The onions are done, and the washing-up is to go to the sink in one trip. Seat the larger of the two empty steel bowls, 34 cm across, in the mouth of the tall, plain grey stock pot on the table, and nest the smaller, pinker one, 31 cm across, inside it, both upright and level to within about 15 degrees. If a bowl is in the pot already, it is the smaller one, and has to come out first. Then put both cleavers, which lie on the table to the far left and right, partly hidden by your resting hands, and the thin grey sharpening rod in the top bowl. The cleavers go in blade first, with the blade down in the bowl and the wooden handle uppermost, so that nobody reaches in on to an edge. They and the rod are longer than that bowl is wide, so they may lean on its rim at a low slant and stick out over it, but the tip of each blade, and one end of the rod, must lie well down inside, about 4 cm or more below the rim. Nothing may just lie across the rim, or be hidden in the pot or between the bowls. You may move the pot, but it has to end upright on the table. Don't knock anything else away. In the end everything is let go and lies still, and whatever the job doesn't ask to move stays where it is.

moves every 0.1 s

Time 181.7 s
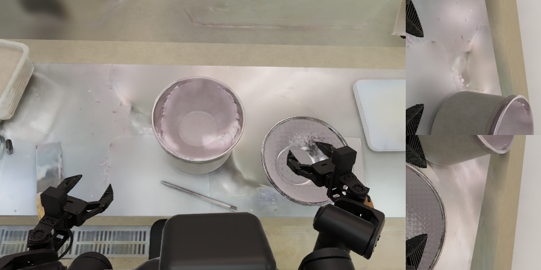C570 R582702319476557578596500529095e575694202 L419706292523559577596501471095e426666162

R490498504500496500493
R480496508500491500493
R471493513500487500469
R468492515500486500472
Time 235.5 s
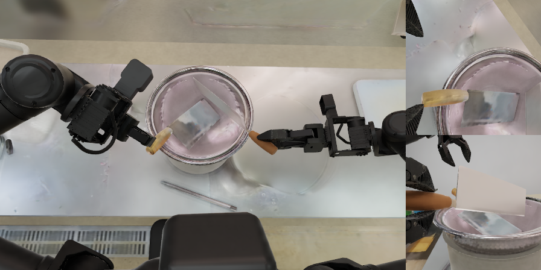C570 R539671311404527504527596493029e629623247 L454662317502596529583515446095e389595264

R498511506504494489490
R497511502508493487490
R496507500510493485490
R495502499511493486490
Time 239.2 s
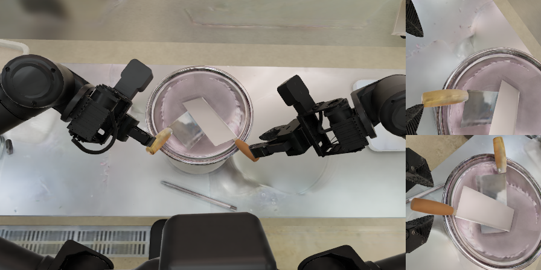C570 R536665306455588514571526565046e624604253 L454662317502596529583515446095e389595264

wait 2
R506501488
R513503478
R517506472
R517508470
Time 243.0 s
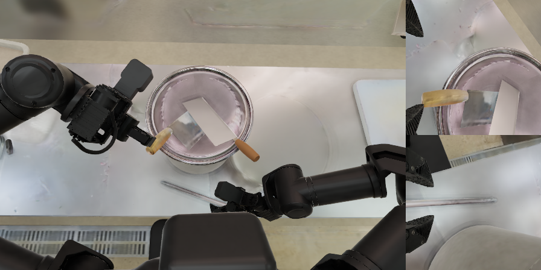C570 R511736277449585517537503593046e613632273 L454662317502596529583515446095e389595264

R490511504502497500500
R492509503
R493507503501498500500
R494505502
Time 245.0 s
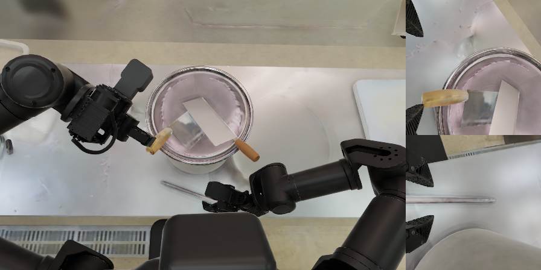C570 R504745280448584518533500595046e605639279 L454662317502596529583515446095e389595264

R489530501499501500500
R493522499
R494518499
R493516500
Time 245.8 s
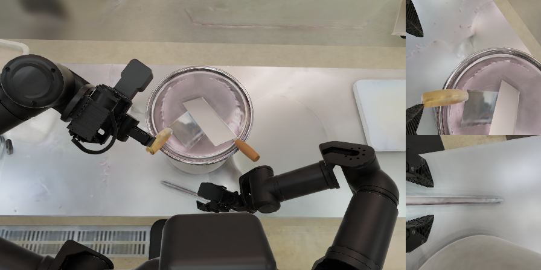C570 R499759281449584518534500594043e597649282 L454662317502596529583515446095e389595264

R497507500500500500495
R499507499
R498506499
R498506500
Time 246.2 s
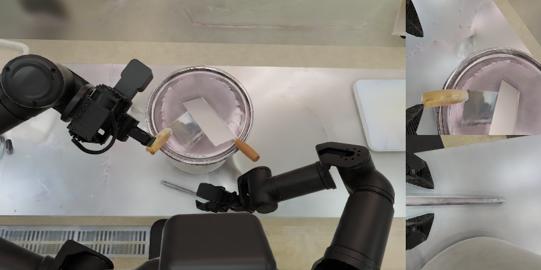C570 R498761281449584518534500594040e596651282 L454662317502596529583515446095e389595264

R498506500
R499504500
R499502500500500500460
R499500500500500500460
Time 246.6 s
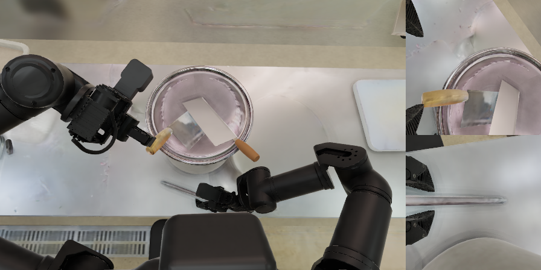C570 R498763281449584518534500594024e595652282 L454662317502596529583515446095e389595264

R500500499500500500469
R501499499500500500484
R501499499500500500484
R501499500500500500484
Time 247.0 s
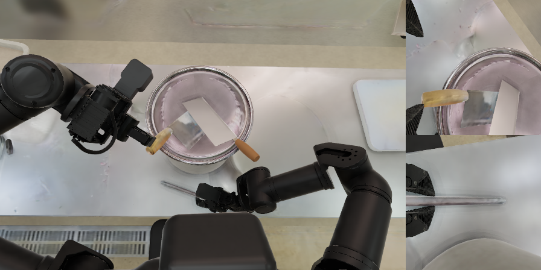C570 R498763281449584518534500594017e595652282 L454662317502596529583515446095e389595264

hold
R502487500
R504475500
R511459500503499505490
R519450501506498508490
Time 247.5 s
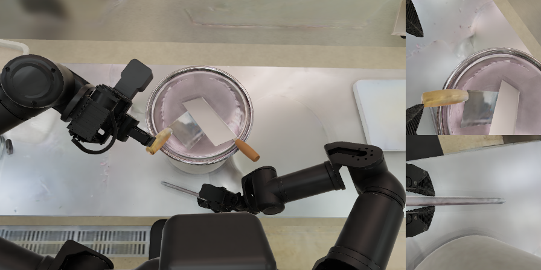C570 R499754280446582519532499595017e600647281 L454662317502596529583515446095e389595264

R530449499505498508490
R531448499505498509490
R532447500504499510490
R534448499503499509490
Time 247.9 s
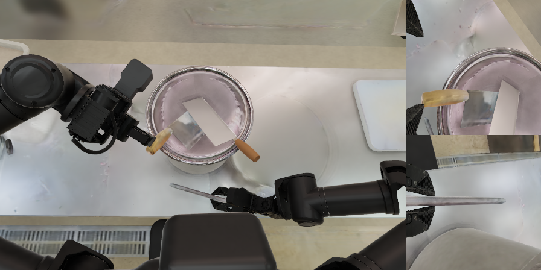C570 R512733276434573518526499597017e622633258 L454662317502596529583515446095e389595264

R534448501503499508490
R533447504502500508490
R531445506501501507490
R530444509501502507490
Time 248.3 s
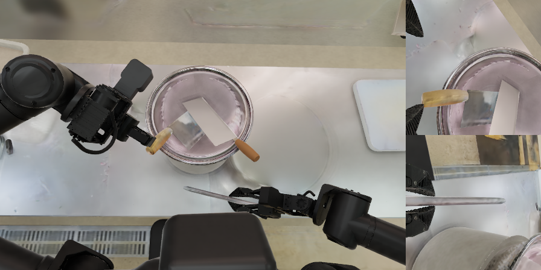C570 R525713274427567513520503598017e633631219 L454662317502596529583515446095e389595264

R528442511501502506490
R530444510500501504490
R527444510500500502490
R526445511500500501490
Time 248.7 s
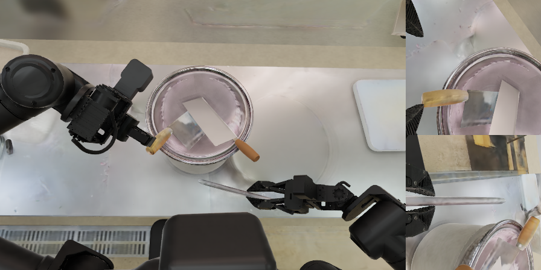C570 R536692276424564510519508598017e629634199 L454662317502596529583515446095e389595264

R522444515499499500490
R521444519498499499490
R516446528499498496490
R511447534499498495490
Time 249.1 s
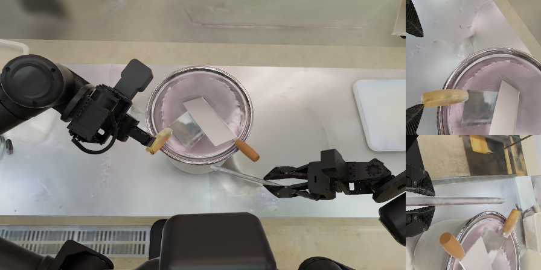C570 R543672283425566505519513597017e631631207 L454662317502596529583515446095e389595264

R503461536499497494490
R496474536500498493490
R492481534499498493490
R494487521499498496490
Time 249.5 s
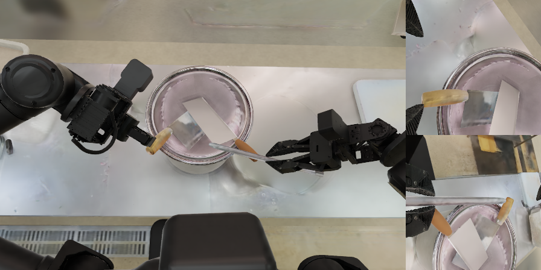C570 R543662296431572503518514597017e633620229 L454662317502596529583515446095e389595264

R492494522500499496490
R488500528499499495490
R485501534499499494490
R489502520499499496490
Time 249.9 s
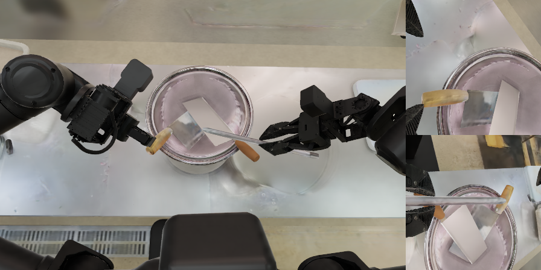C570 R539662307436577502519513597017e629613244 L454662317502596529583515446095e389595264

R489505519500499496490
R487509526500500494490
R484511532500499493490
R488507519500499496490
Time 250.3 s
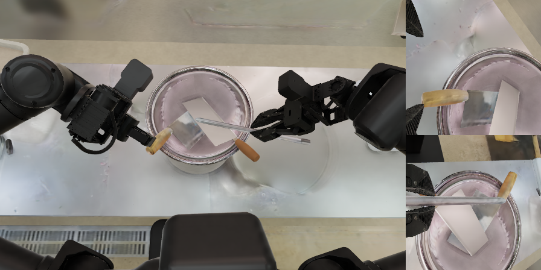C570 R535665316442581502519511597017e624608255 L454662317502596529583515446095e389595264

R489509519500500496490
R488512525501500495490
R484516530501499493490
R489510519500499496490
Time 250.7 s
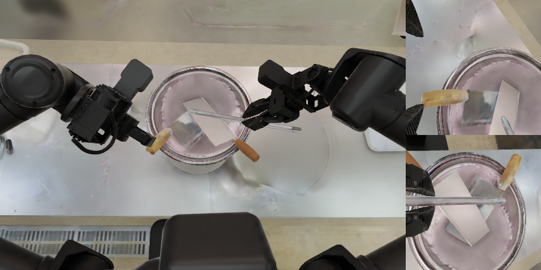C570 R530670326448586503520508598017e616605266 L454662317502596529583515446095e389595264

R489511519501500496490
R489514525502500495490
R486517527502500493490
R489512518501500495490
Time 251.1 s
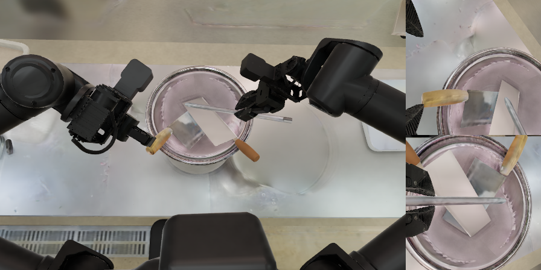C570 R526675335454589505521505598017e609604274 L454662317502596529583515446095e389595264

R491509515501500496490
R494509516501500497490
R494509515501500497490
R495507511501500497490
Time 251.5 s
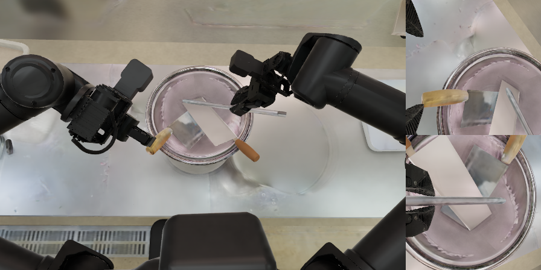C570 R523680341459591507521502598017e603604280 L454662317502596529583515446095e389595264

R495505509
R496504508501500498490
R497503507
R497502506
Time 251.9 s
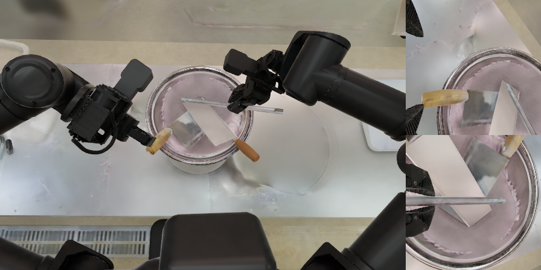C570 R522682344461592508522501598017e600604282 L454662317502596529583515446095e389595264

R498502506501500499490
R498502505
R497502505501500498490
R498501504
